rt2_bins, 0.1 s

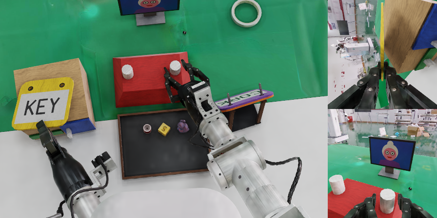R 575 -79 88, 83 29 -47, 33 -94 0, 47. L 416 276 202, 81 44 -38, -33 -18 -92, 5. Camera 139 1 1314, 25 -3 -97, -11 -99 0

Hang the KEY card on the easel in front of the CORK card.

0 128 128 128 128 128 128 151 128 128 128 128 128 128 255
